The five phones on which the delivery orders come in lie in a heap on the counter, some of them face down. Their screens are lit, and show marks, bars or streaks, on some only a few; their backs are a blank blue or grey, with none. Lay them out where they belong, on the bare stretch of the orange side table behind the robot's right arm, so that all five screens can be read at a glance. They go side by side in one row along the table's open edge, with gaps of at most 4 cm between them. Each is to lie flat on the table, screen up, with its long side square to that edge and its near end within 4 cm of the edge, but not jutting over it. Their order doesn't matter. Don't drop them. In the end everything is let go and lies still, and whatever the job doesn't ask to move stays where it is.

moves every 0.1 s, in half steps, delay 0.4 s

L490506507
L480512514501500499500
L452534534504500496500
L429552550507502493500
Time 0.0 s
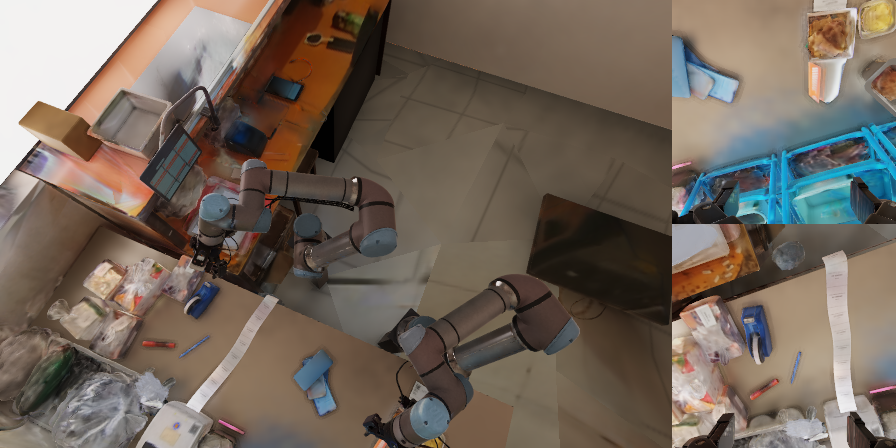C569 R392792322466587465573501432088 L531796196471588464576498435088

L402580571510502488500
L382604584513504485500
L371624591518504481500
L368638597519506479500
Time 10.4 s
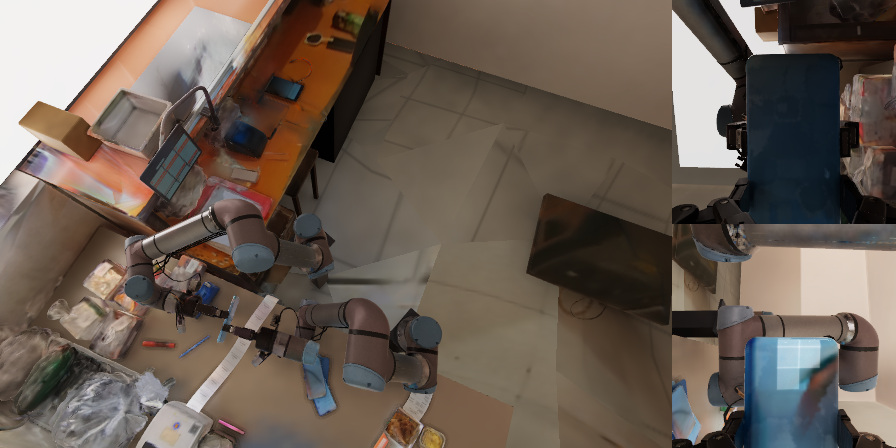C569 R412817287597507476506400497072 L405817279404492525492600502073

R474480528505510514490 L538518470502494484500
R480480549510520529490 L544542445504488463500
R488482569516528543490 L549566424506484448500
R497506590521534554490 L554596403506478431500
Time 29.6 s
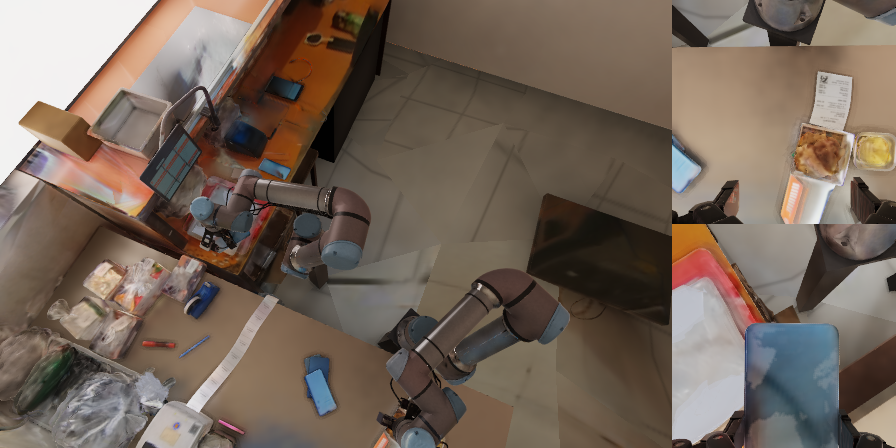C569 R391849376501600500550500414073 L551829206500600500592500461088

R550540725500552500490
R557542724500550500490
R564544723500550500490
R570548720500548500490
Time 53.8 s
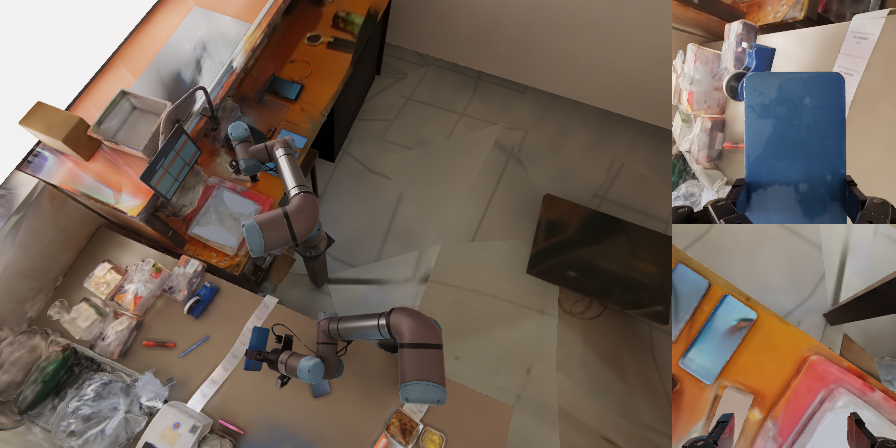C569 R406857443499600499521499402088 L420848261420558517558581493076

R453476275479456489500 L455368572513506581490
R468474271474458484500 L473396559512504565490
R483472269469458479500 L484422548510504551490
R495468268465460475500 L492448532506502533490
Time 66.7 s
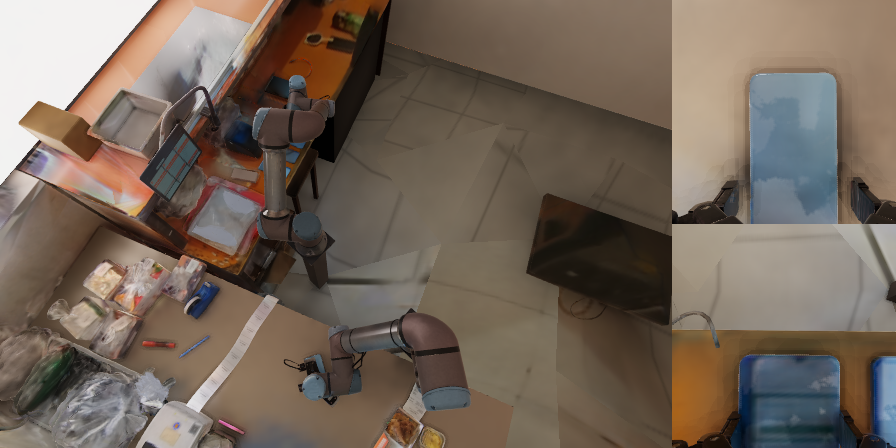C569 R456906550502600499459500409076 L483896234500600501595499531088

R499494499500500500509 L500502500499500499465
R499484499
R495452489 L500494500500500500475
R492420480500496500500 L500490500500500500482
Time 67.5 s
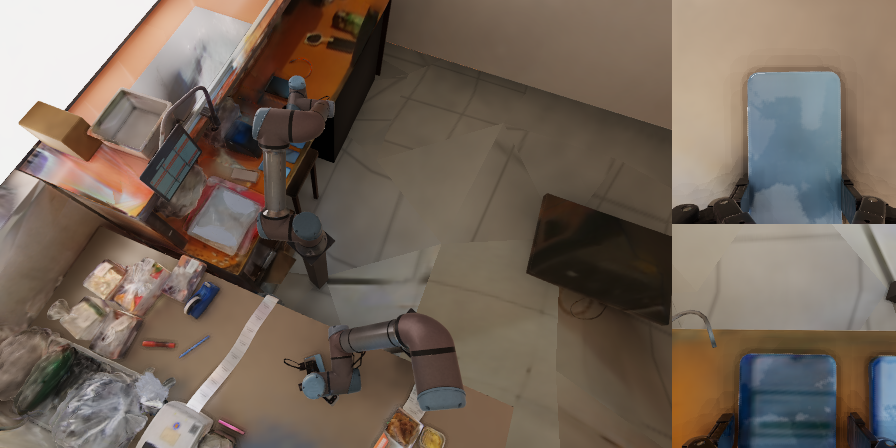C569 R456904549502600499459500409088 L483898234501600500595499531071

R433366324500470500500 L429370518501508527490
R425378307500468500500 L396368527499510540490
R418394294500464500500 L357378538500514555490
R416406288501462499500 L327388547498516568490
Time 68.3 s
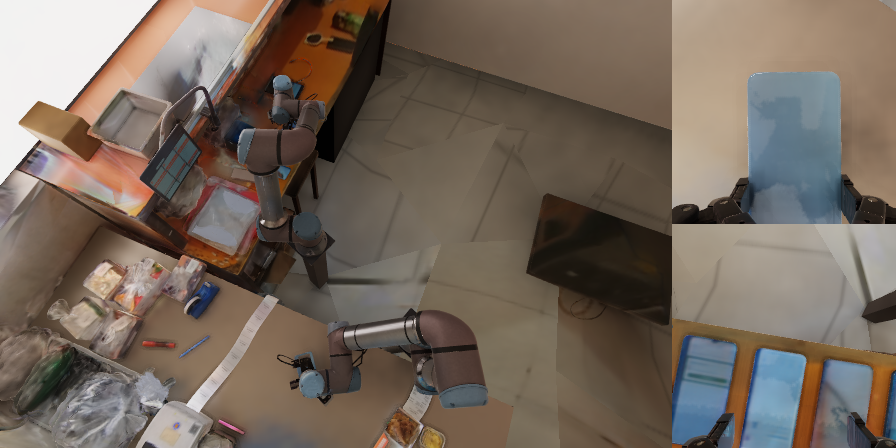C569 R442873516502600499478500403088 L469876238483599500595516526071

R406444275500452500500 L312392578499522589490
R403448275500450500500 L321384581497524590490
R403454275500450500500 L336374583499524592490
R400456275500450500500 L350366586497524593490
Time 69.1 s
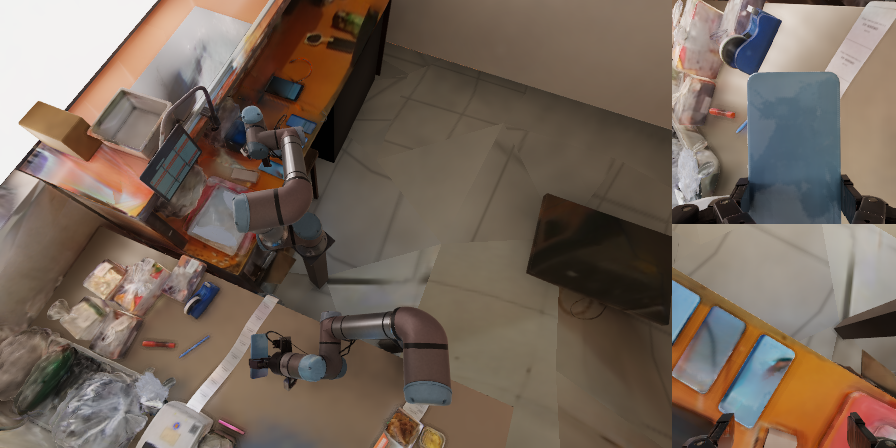C569 R419858463503600500515500401088 L423852255423563507564576510071

R408474271494448497500 L445360593497522588490
R416476268489450494500 L462372591498520582490
R436478260482452490500 L477400574498516565490
R450476258475456485500 L487424559499512551490
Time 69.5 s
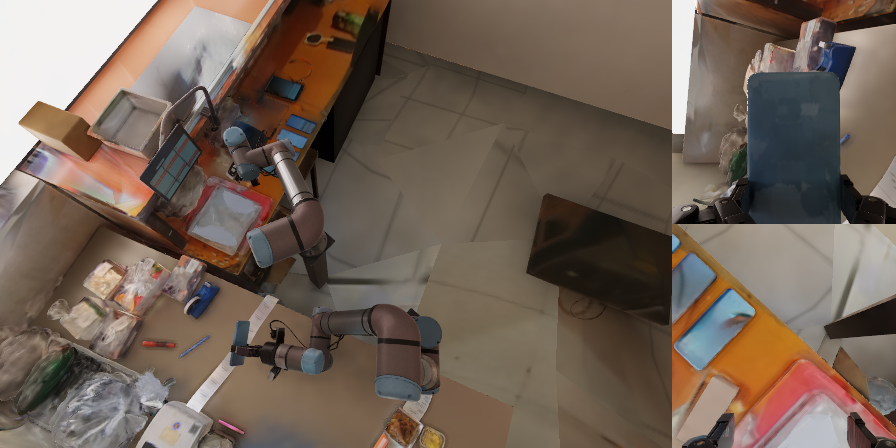C569 R406854437503600501536500407088 L410834266406530516531595505071

R472474254468458478500 L495452538498508532490
R489470252463460472500 L498470524499504520490
R504464251460462466500 L501484513500502511490
R516458251457464461500 L500490506
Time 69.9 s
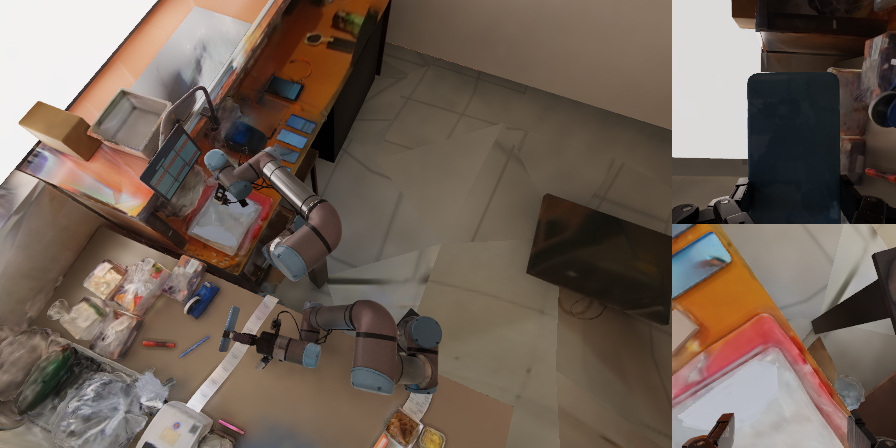C569 R396852409506600497555494417088 L405820276403500523500600503071

R527446255456464456500 L500494503
R534438256456464451500 L500494500
R539424262453464445500 L500496500
R544414266452464441500
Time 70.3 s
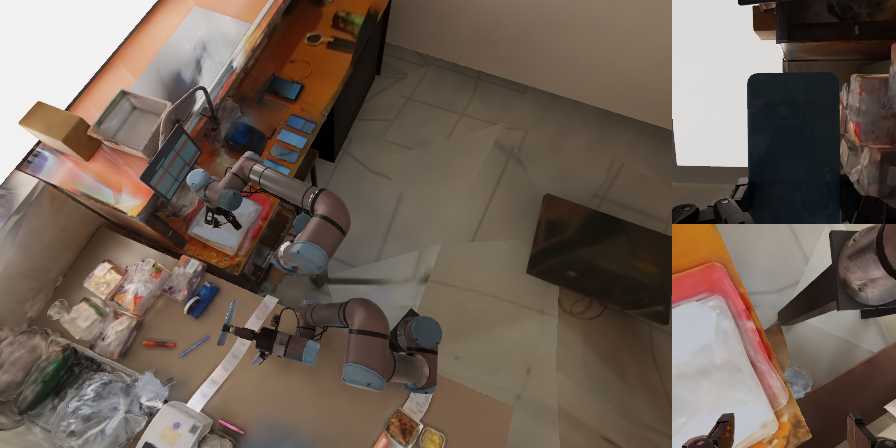C569 R395848379519597483566474429088 L405817279403492525492600502071

R542400273452464435500
R540390278454464431500
R527380287454464425500
R517374297457464422500
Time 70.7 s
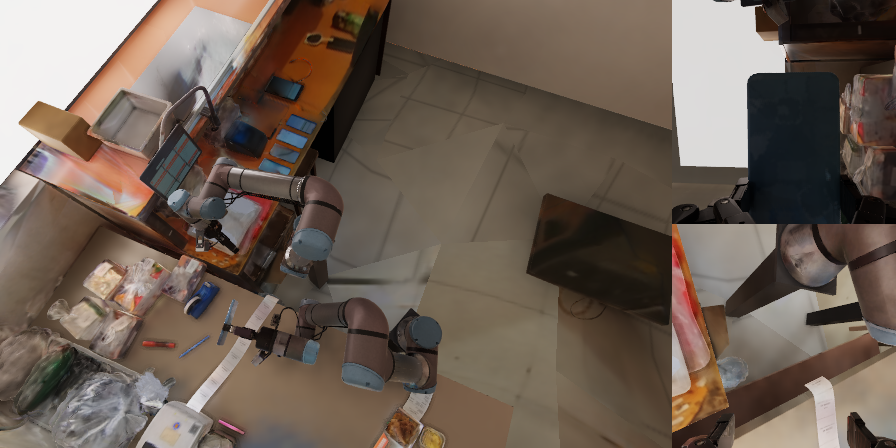C569 R398841350542586470567448447088 L404817279404491525491600502071

R494380307459464418500
R473388317461464418500
R451416337467468421500
R433444354471470426500
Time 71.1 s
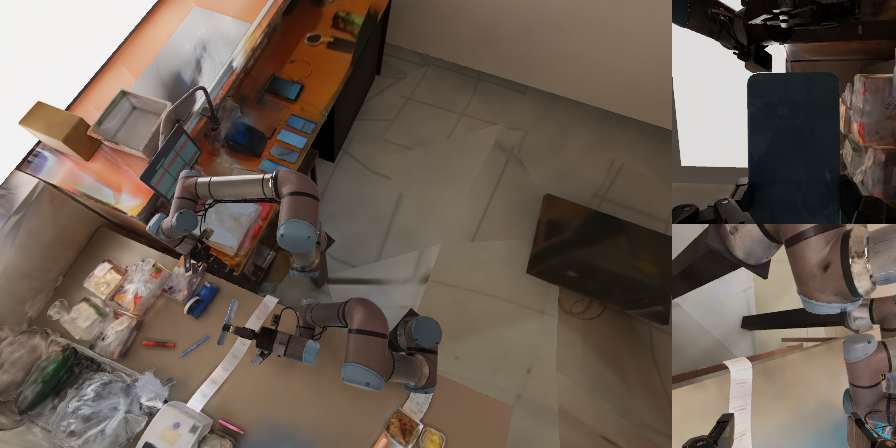C569 R403826321573559464552419472088 L404817279404491525491600502071

R435472388479476440500
R442494418483480453500
R459502448490488469500
R474504470493492481500
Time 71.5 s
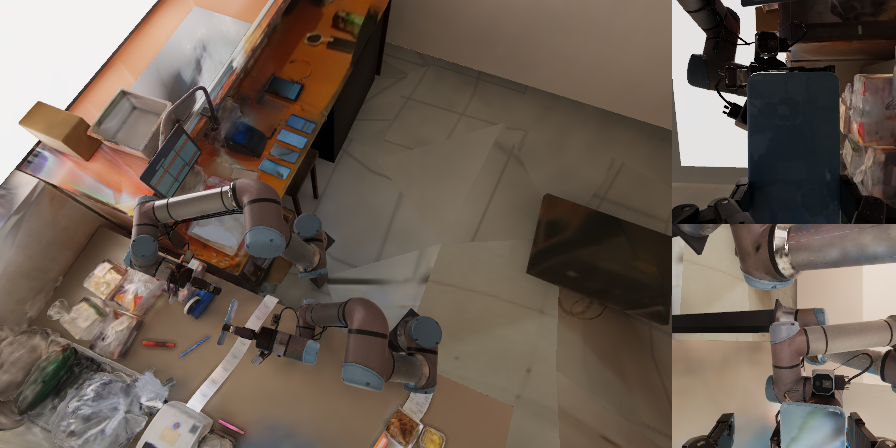C569 R399816303590530469528405489088 L404817279404491525491600502071

R485502484496496490500
R493500493
R496498496
R499496499
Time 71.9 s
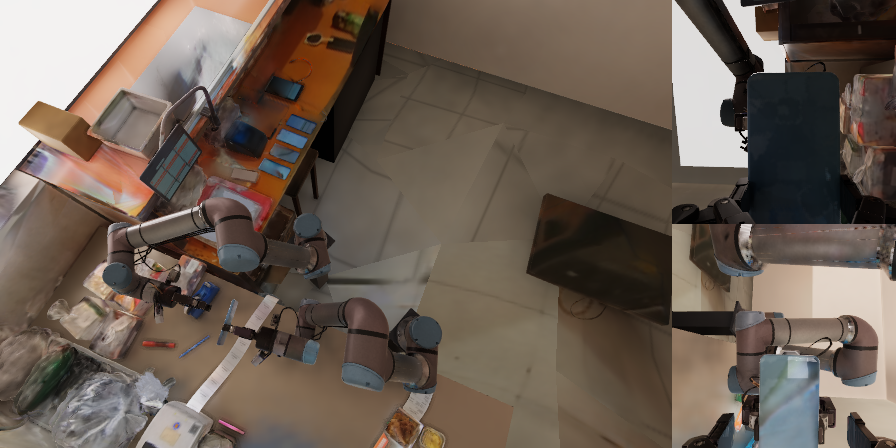C569 R392815293596511475510401497088 L404817279404491525491600502071

hold
hold
hold
hold
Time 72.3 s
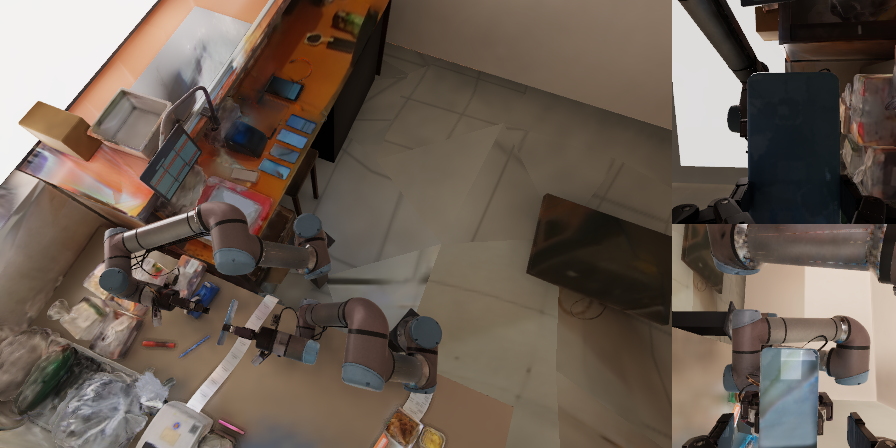C569 R392815292597508475508400498088 L404817279404491525491600502071

hold
hold
R510502499
R518502496
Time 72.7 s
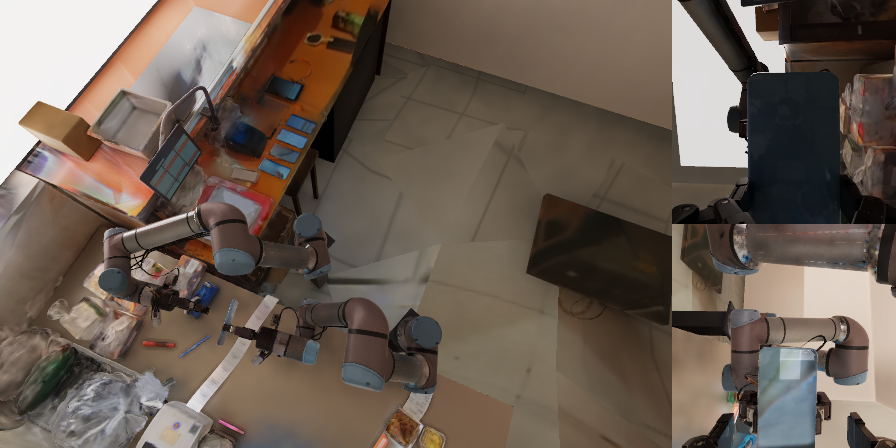C569 R392815292597508475508400498088 L404817279404491525491600502071

R544506489501500499500
R566506482502498496500
R584508478503498494500
R594508477502498493500
R590508479
R583506480
R568506485
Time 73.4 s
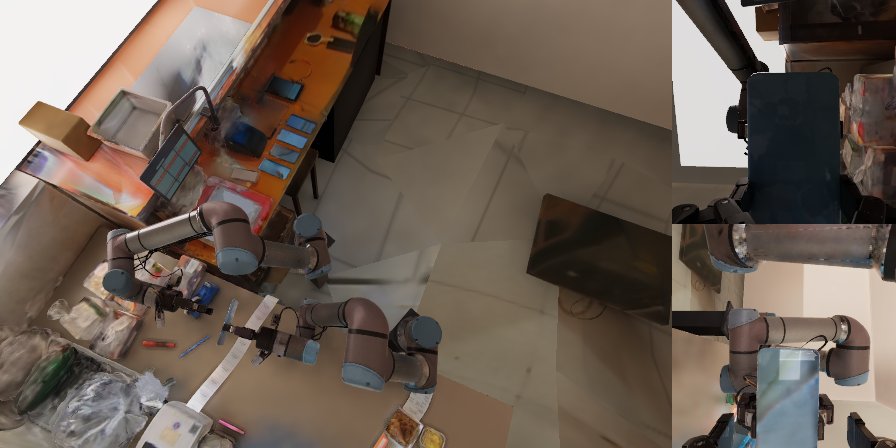C569 R397816291597507476507400498088 L404817279404491525491600502071

R556504486
R540502490
R527502494
R516502496500500500465
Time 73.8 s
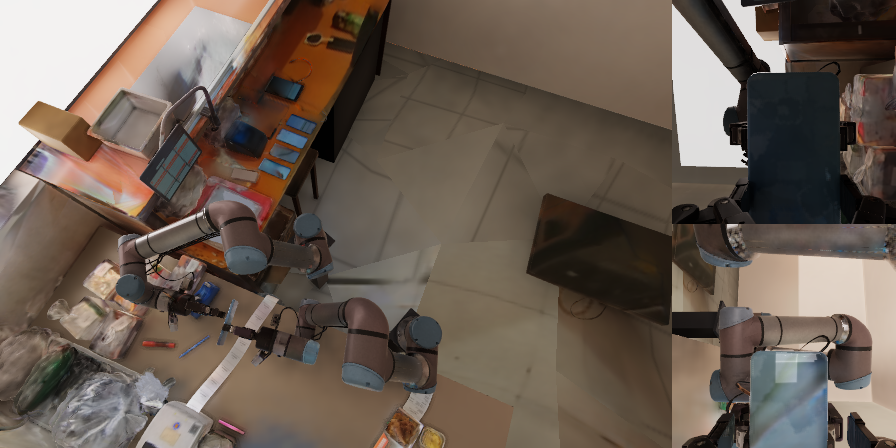C569 R407816288597505476505400497088 L404817279404491525491600502071

R510502499500500500465
R506500500500500500465
hold
R501500499500500500478
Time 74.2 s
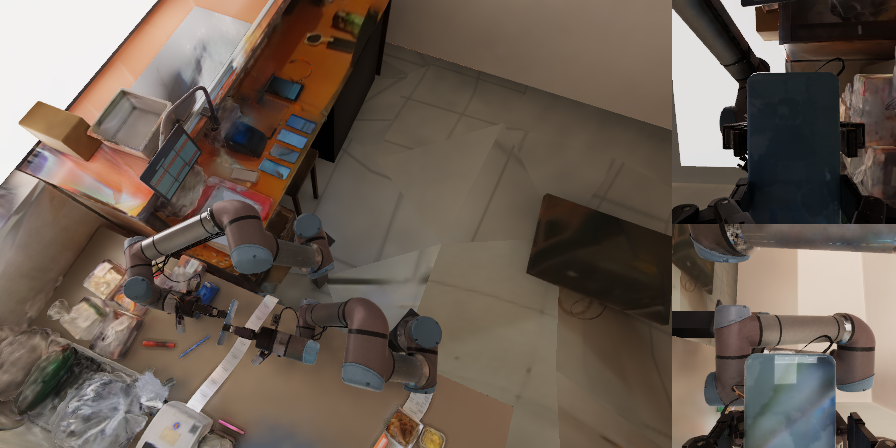C569 R412817287597505476504400497088 L404817279404491525491600502071

R501500499500500500482
R501500499500500500482
R501500499500500500482
L500500500499500499517
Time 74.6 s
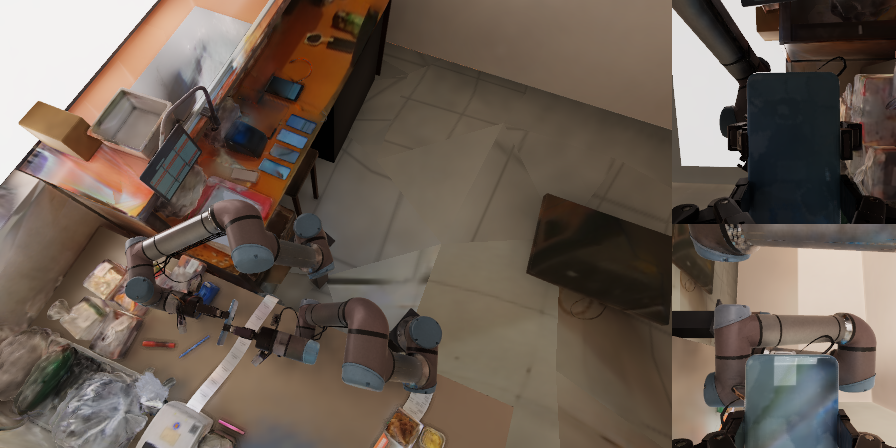C569 R412817287597505476504400497072 L405817279404491525491600502071

L500500500499500499517
L500500500499500499517
L500500500500500500517
R494498503 L507502499500500500516
R486498505 L514504498
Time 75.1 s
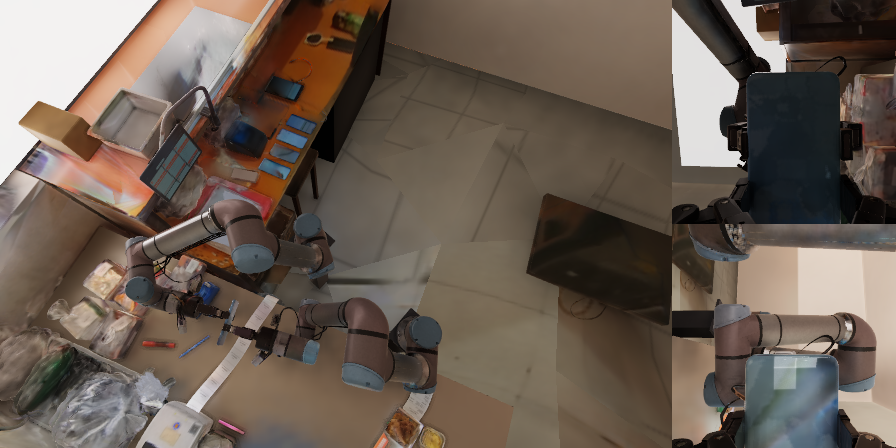C569 R413817287597505476504400497072 L405817279404491525491600502071

R481490521503502509490 L544506489
R476484536505506517490 L573508481
R484490567510512534490 L604510473
R494496596516518549490 L627510465
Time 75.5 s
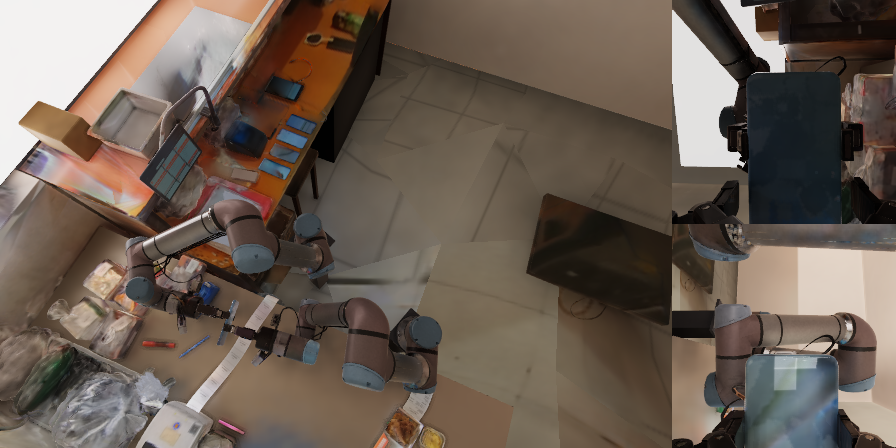C569 R413817287597505476505400497072 L405817279404491525491600502088

R502526625521522563490 L617510469
R507552645525526573490 L601508473
R500582663530530579490 L570506481
R489602672533530582490 L544504489
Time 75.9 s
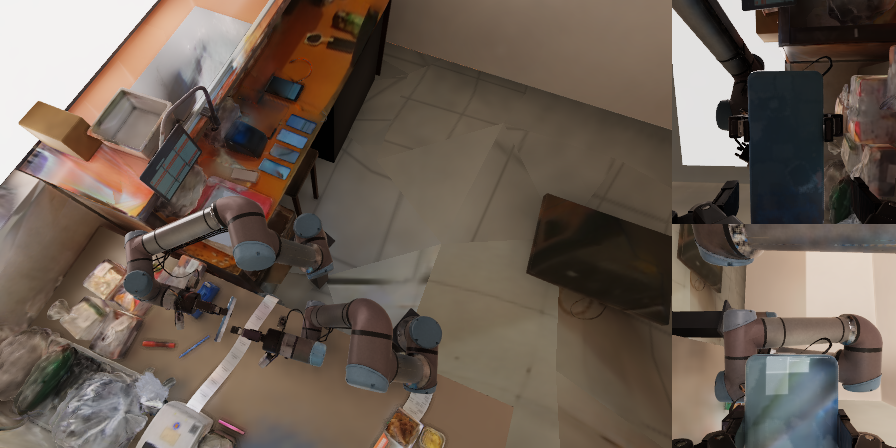C569 R410815292595514473513401495072 L414818277404491525491600502088

R475612680537532580490 L524502494
R463618689539532579490 L511500498
R452612697542532576490 L506500497
R443606702542532573490
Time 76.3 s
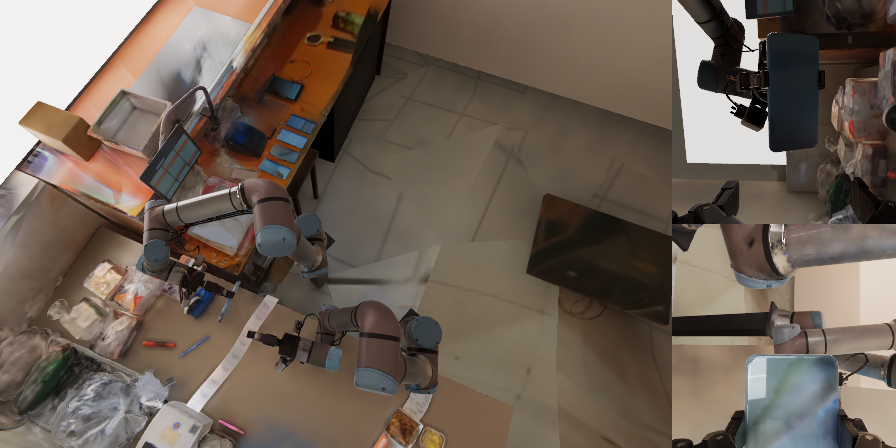C569 R411824313580549466545413480072 L426819274404491525491600502088

R440594708542532568490
R439584715543532564490
R443572719542532559490
R445560725544532555490
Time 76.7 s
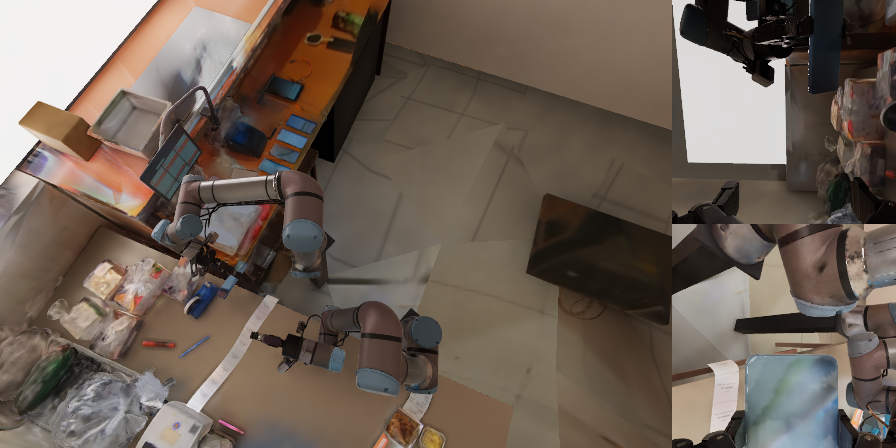C569 R407836332559574467564433463072 L427819273404491525491600502088

R454548728542532551490
R461540732541532546490
R473530734538532541490
R486524736537532536490
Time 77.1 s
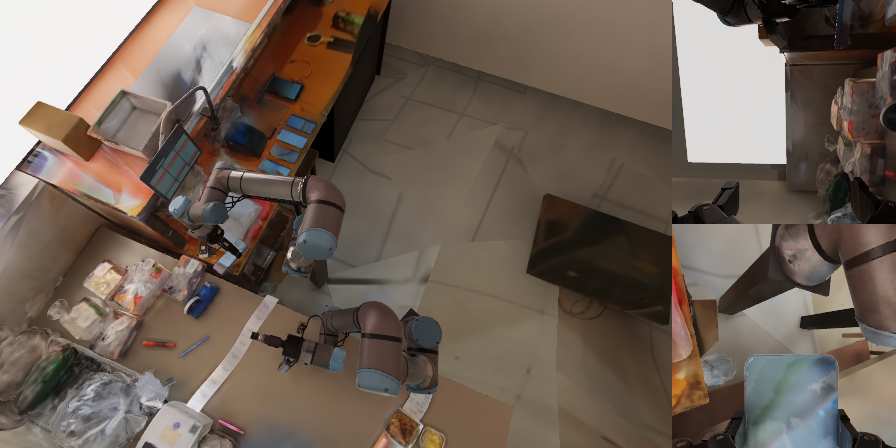C569 R398846361530593477572462442072 L427819273404491525491600502088

R506518734533534529490
R524514733528536523490
R547512728521540516490
R566512724514542509490
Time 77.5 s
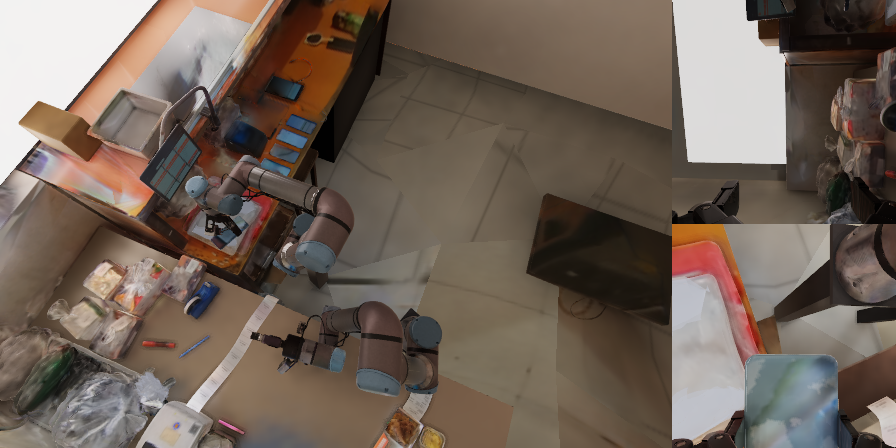C569 R394850385511599488569483430072 L427819273404491525491600502088

R581514720510544505490
R591516716504546502490
R597520714503546500490
R600522714500546500490
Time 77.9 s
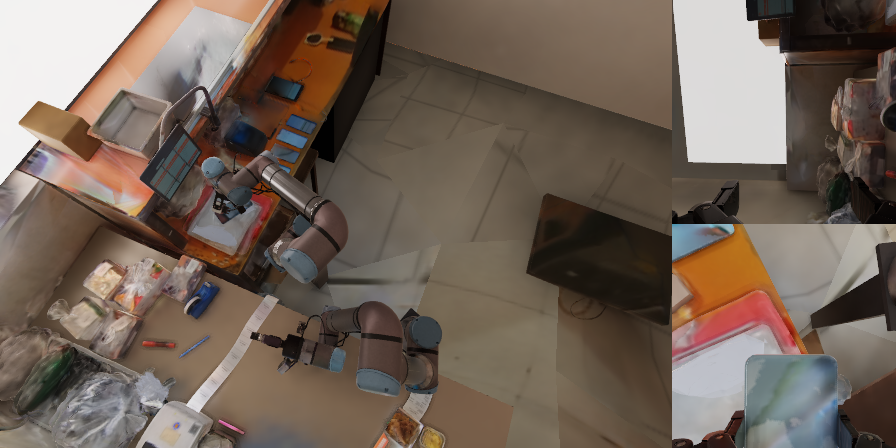C569 R397852413501600498559498419072 L427819273404491525491600502088

R598522715500546500490
R600524717500546500490
R598526715500546500490
R598530715501546499490
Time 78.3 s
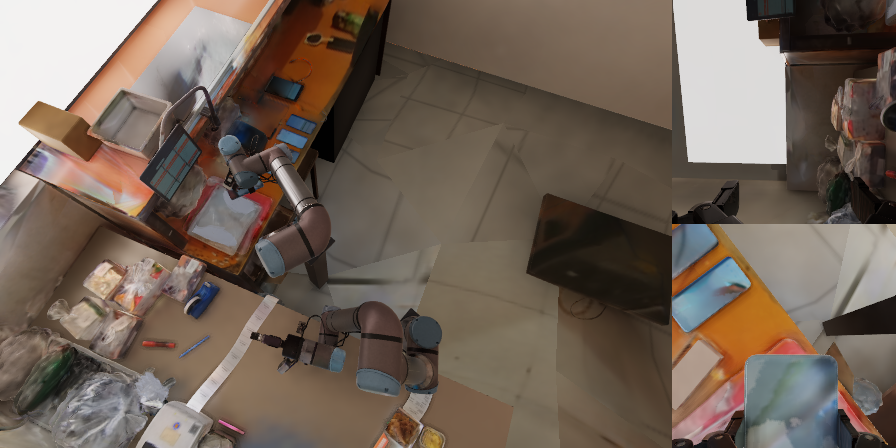C569 R407854439500600500542500409072 L427819273404491525491600502088

R598532715501544499490
R598536715501544499490
R598538715500544500490
R597542714500544500490
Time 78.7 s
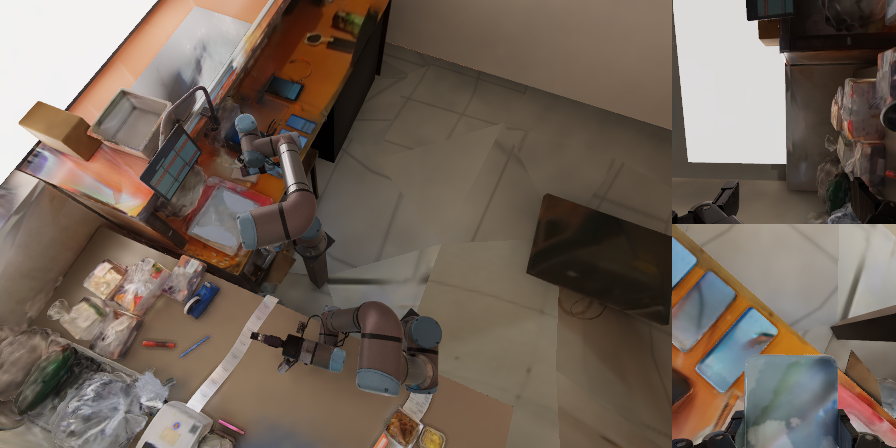C569 R420858467500600500522500402072 L427819273404491525491600502088

R597544714500542500490
R596548712500542500490
R596552712500540500490
R594554711500538500490
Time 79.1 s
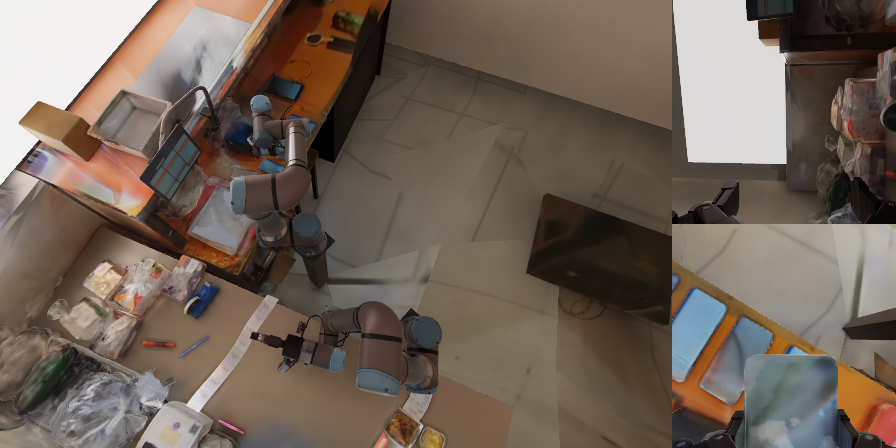C569 R430861490500600500506500400072 L427819273404491525491600502088

R593560712500536500490
R592564711500536500490
R592570708500534500490
R590576706500532500490
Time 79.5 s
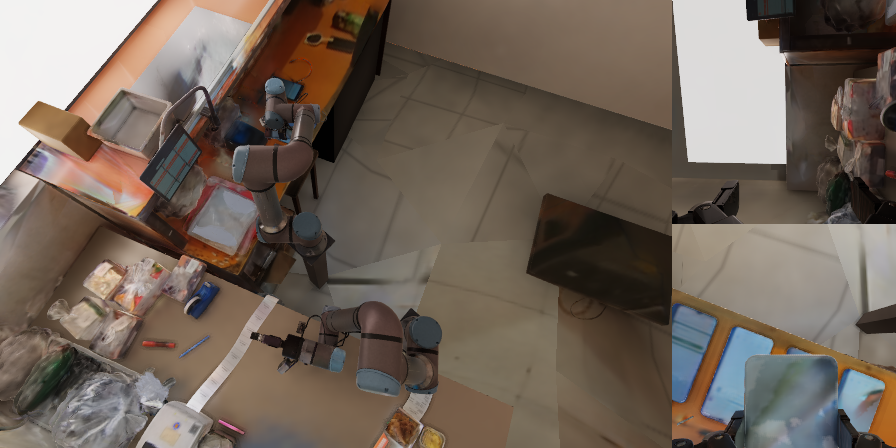C569 R441867515500600500489500401072 L427819273404491525491600502088

R589588699500530500490
R588598695500528500490
R580604675500526500490
R572610658500524500490
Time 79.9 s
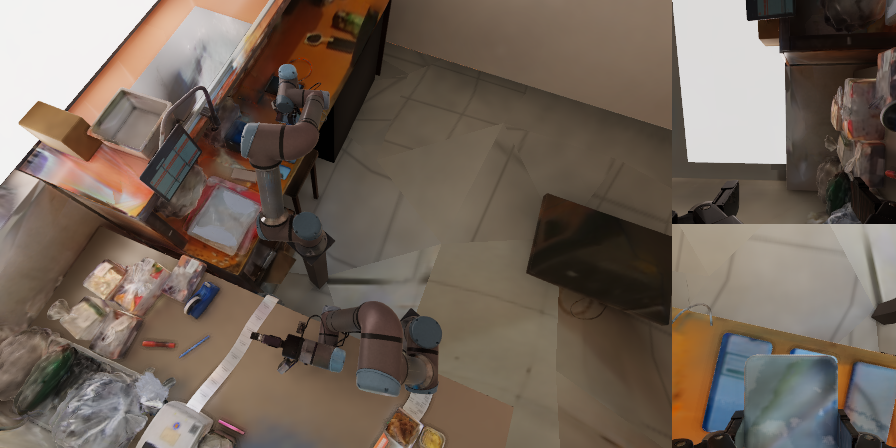C569 R451874540500600500475500403072 L427819273404491525491600502088

R556596620500518500490
R543582589500514500490
R528556556500508500490
R519536532
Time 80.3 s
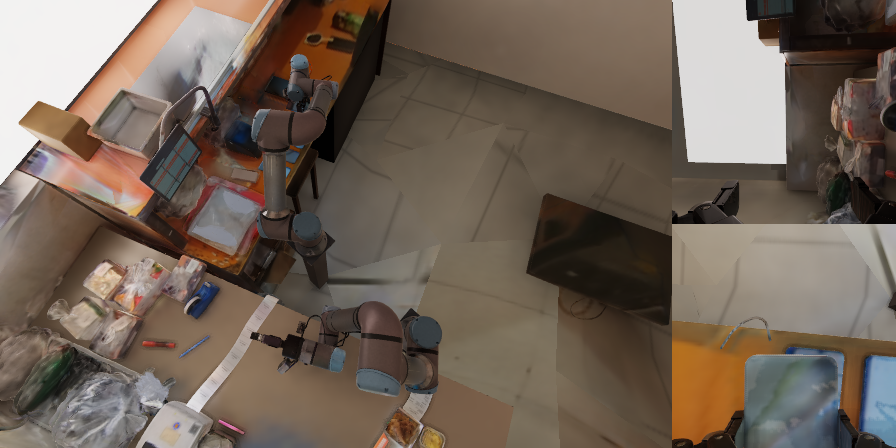C569 R462886565500600500463500407072 L427819273404491525491600502088

R511520517
R507512510
R505508506
R504506504
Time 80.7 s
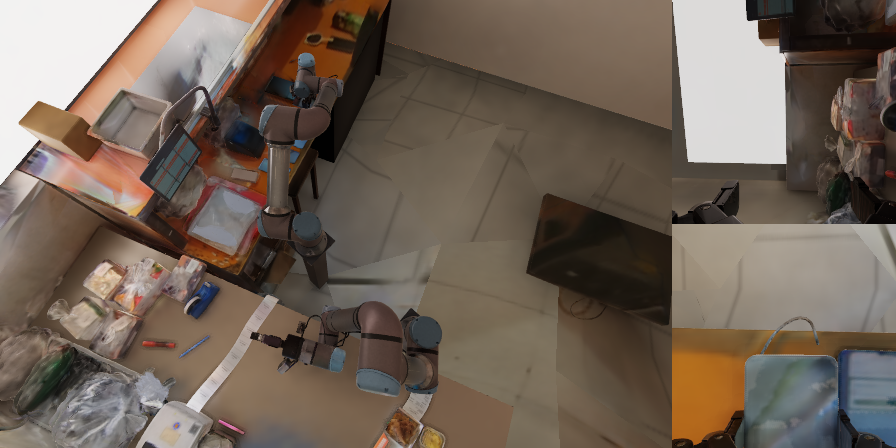C569 R466894572500600500460500408072 L427819273404491525491600502088

R503504503
hold
hold
hold
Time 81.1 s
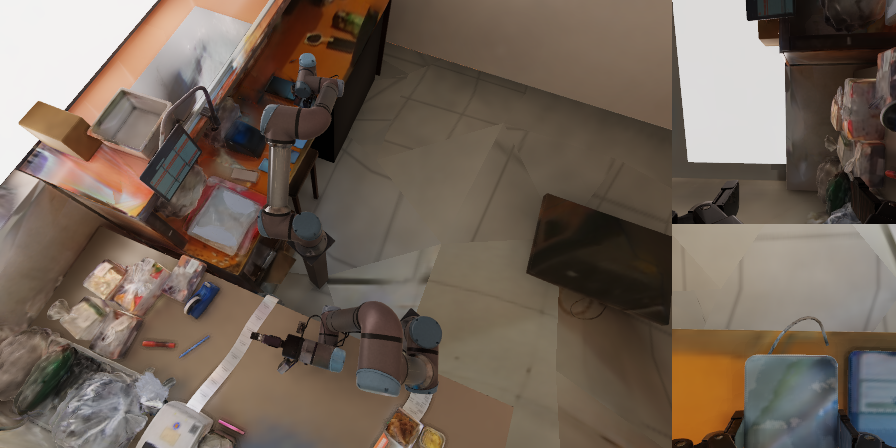C569 R466895574500600500459500409072 L427819273404491525491600502088

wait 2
R499508499
R499518499499502499490
R499540499499502496490
R500560497497502494490
R499564499497502494490
R499562499
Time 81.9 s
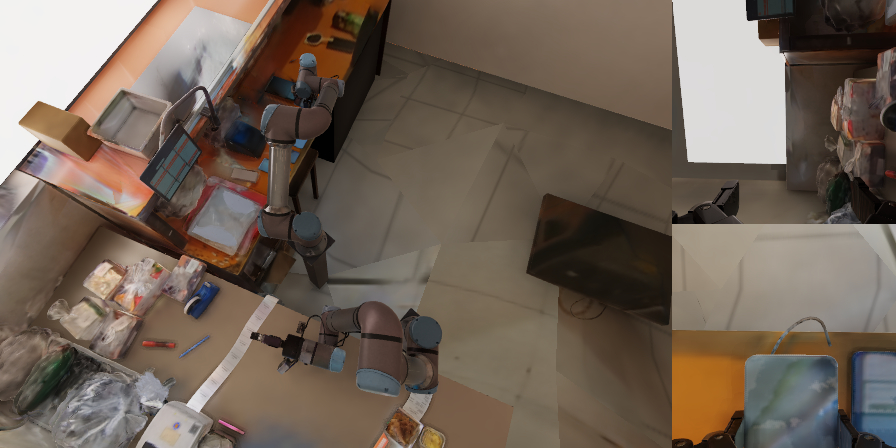C569 R467896574500600500459500409072 L427819273404491525491600502088

R499550499
R497536497
R497524497
R497514497
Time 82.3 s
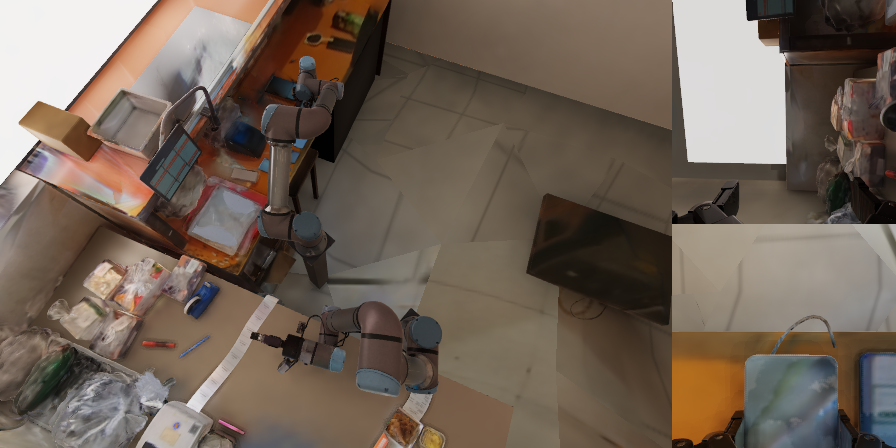C569 R467902574502600500458501409072 L427819273404491525491600502088

R497508497500500500517
R499504499500498500517
R499504499500498500517
R499502499500498500517
